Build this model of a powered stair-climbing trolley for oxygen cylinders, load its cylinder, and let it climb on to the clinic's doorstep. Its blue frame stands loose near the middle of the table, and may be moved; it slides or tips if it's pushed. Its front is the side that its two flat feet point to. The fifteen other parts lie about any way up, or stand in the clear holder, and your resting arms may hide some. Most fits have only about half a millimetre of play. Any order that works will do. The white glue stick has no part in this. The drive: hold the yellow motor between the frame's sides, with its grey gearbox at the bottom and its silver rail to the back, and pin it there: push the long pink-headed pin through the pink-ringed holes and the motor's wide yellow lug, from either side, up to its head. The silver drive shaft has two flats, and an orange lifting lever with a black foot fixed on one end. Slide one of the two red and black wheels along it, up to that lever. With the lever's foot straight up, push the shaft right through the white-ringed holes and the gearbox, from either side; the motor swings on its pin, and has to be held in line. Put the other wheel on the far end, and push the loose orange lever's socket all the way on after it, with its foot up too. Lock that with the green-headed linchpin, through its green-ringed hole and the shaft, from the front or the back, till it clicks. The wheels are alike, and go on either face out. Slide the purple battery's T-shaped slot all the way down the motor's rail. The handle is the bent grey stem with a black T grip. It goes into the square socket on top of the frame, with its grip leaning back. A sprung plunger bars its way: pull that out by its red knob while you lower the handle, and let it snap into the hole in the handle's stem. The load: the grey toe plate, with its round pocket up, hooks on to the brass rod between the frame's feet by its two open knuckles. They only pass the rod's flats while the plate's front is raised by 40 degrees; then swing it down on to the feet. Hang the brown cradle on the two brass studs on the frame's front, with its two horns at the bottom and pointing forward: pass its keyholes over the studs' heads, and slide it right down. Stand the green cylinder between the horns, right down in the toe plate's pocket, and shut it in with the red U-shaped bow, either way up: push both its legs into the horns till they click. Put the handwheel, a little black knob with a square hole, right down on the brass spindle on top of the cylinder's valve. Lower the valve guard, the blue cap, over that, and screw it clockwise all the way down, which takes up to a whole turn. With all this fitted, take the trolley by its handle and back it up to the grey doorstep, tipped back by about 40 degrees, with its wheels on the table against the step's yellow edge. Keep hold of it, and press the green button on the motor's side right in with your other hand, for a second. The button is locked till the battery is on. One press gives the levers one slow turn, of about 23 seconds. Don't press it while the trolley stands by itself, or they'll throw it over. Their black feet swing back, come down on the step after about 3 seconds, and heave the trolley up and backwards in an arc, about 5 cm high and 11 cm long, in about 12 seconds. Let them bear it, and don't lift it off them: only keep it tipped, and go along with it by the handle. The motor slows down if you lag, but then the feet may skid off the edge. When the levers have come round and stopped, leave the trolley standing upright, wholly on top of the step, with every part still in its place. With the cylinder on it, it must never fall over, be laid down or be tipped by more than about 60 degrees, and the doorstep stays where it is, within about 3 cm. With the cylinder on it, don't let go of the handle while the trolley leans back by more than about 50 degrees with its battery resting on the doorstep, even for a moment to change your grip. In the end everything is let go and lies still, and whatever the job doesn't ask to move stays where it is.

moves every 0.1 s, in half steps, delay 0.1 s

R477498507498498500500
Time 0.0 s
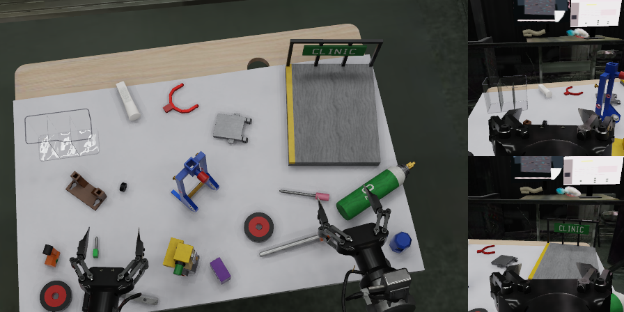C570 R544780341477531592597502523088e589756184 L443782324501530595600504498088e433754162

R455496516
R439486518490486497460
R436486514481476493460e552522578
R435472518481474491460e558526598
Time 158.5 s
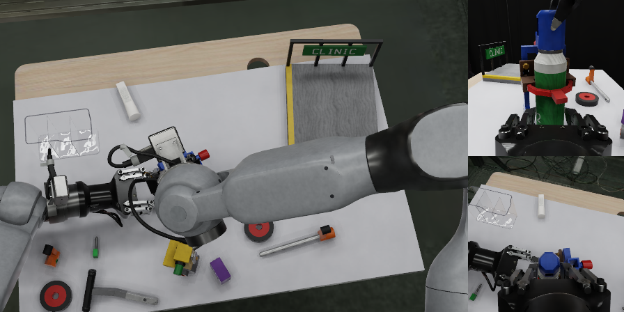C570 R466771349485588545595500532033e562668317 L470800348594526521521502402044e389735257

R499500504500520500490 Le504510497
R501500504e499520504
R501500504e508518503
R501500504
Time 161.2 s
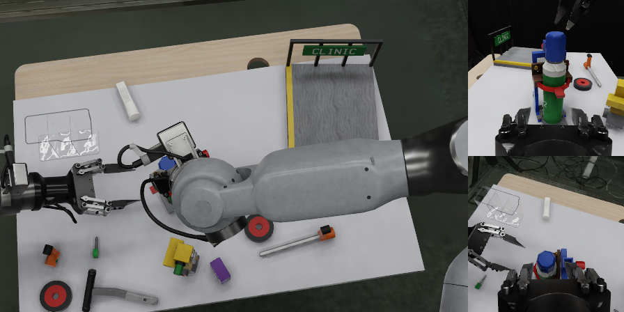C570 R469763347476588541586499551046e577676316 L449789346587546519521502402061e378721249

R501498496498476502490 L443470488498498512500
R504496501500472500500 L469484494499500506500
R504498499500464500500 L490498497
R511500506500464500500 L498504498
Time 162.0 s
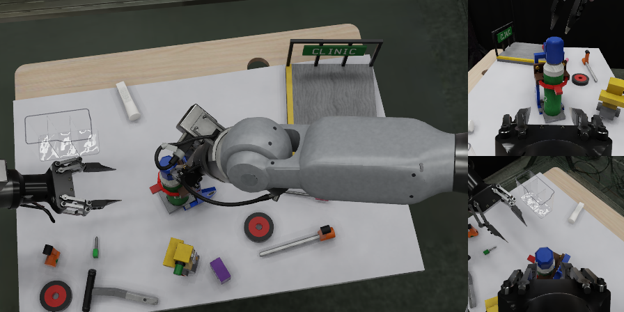C570 R471763348459588523551501586036e589671311 L442785344585550520521503402061e376716246

R516504514500464498500e500456488 L496506497
R516502516500466500500e493462491 L496506497
R512502516502466500500 L498504500
R512504514502464498500
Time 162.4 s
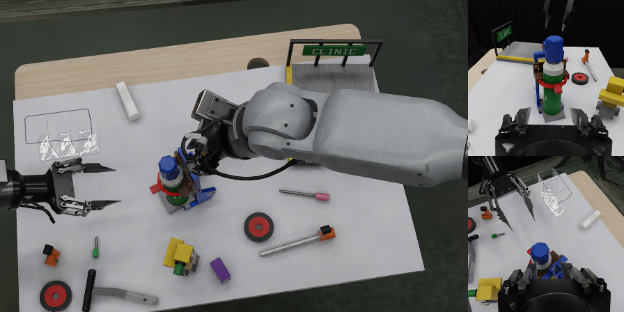C570 R474764350454588512526501596036e589665309 L442785344584550519521502402061e376716246

R511502511500464500500
R512500516500466500500e466466501
R512502516500466500500e459468503
R512502516502464498500
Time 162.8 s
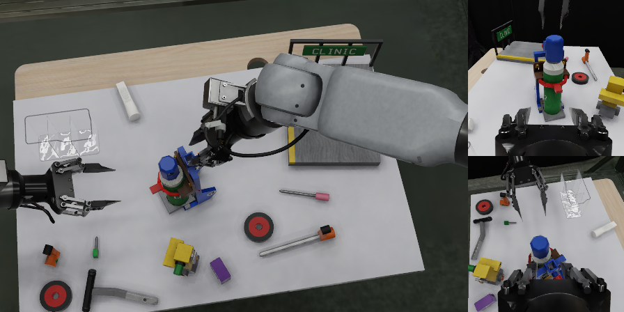C570 R476765351452588498499501600036e585662310 L441785344584550519521502402061e376716246

R512504516500464500500
R509504511500464500500
R508504513500466500500
R507502509500464500500
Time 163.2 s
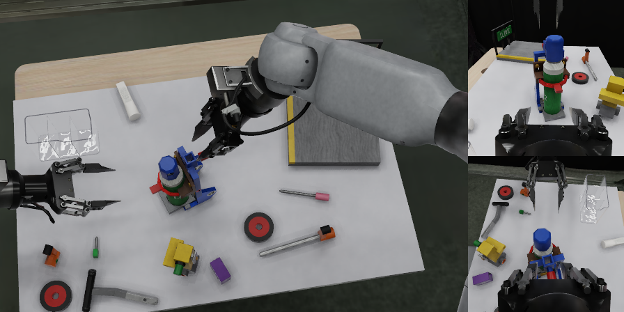C570 R479765353454587485472501596036e579662312 L441785344584550519521502402061e376716246

R507502509500464500500
R503500506500480500500e485520510
R499500504e499512504
R494496497
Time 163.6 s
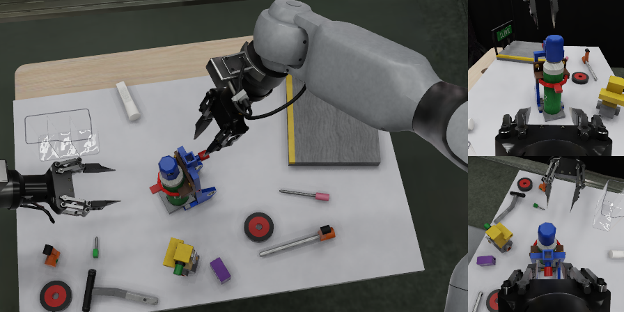C570 R480766354457588478458501591036e574665314 L441785344584550519521502402061e376716246

R495498495
R495498495
R495498495
R495498495
R495498495
R495498495
R495498495
R497498496
R499498496
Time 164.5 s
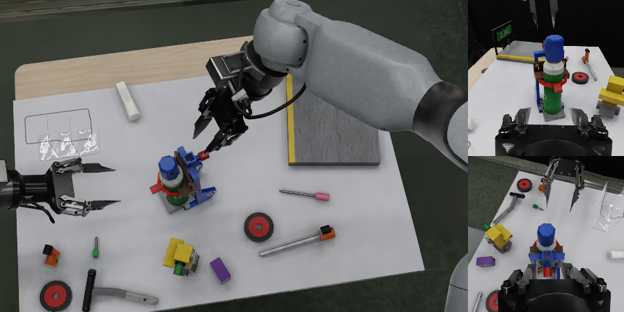C570 R480766354457587478457501590036e575665314 L441785344584550519521502402061e376716246

hold
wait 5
R492514497
R485526492
R489524492
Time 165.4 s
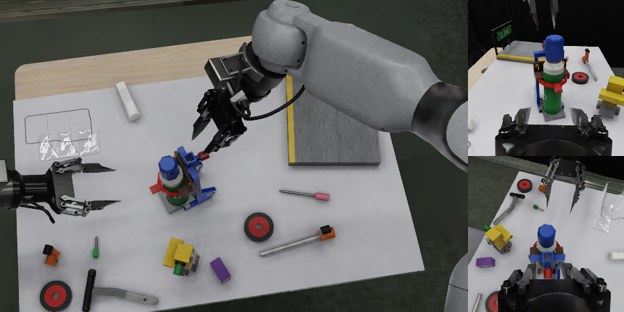C570 R478768353456587478457501590036e574666315 L441785344584550519521502402061e376716246

R491520493
R490520497502500498500
R489522492
R495516493e501516504
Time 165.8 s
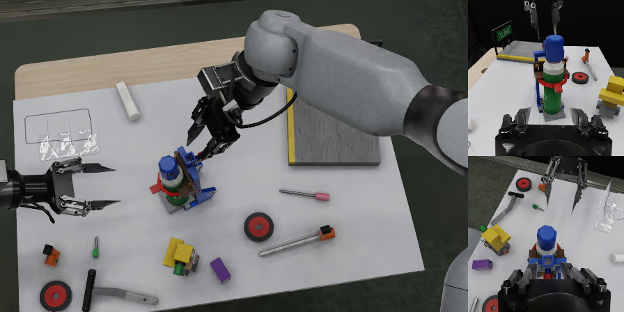C570 R476771352457588479457501590036e573668316 L441785344584550519521502402061e376716246

R497516496e505518505
R494514497
R494514497
R494514499
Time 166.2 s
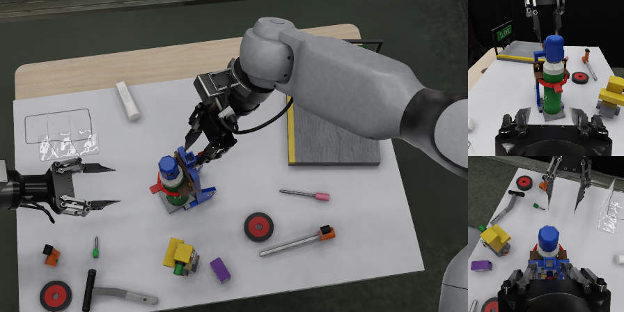C570 R475774351457588479457501590036e572670316 L441785344584550519521502402061e376716246

R494512499
R496508499500500500464
R500504502500502500464
R499502504500502500476
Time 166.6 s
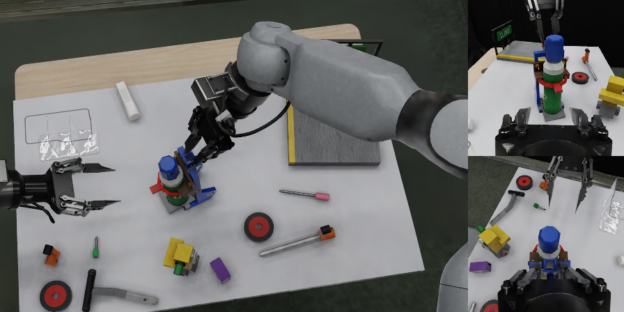C570 R474775351457588479457501590020e572671316 L441785344584550519521502402061e376716246

R500502502500500500481
R500502502500500500481
R500502502500500500481
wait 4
R500490500500508500490
R502478500500516500490
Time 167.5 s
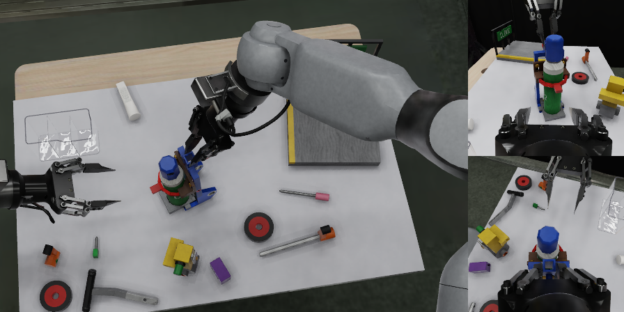C570 R474775351457588479459502591020e573670316 L441785344584550519521502402061e376716246

R502480500500526500490
R496484503502534502490
R494490497500536502490
R495490493500536502490
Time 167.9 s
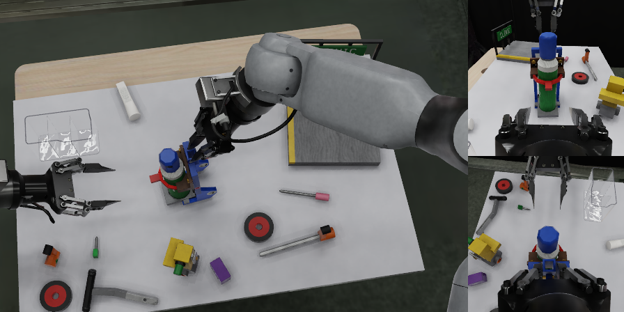C570 R475774352454588491483502599020e579669314 L441785344584550519521502402061e376716246

R493488495499536504490e542506489
R493486495499536504490e536504489
R493490495500536502490
R493490495500534502490
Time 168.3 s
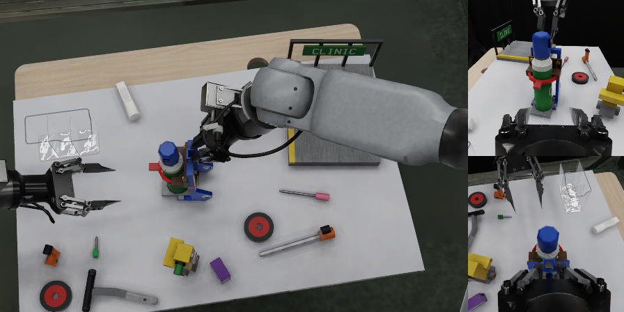C570 R475774353453588504512501599020e586670312 L441785344584550519521502402061e376716246

R492488497501534504490
R494490497502536502490e503482494
R492490497500536502490e492472497
R494490499502536500490
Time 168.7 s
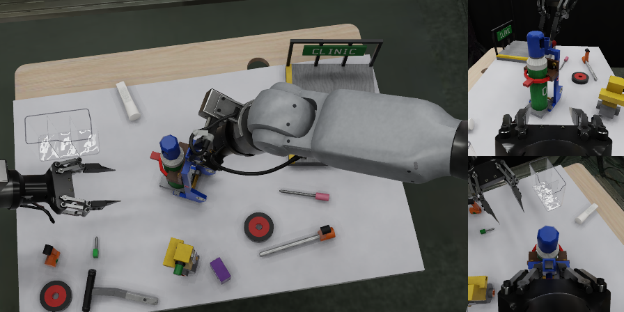C570 R475773354456588517539502592020e588670312 L441785344584550519521502402061e376716246

R496494501502536502490
R492492499502536502490e480480501
R492490501500536502490e469470502
R496488503502534500490
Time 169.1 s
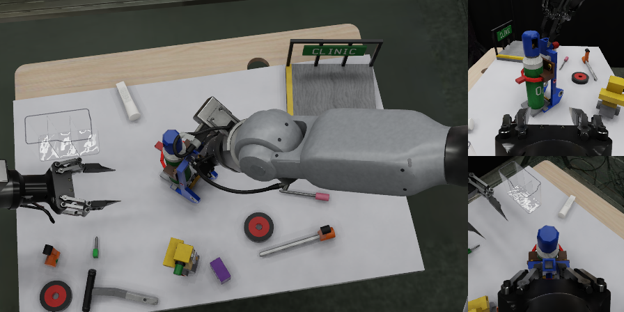C570 R475774355462588529563502577020e585668312 L441785344584550519521502402061e376716246

R497492506502536500490
R494492503502536500490
R490490501502536502490
R492490503502536502490
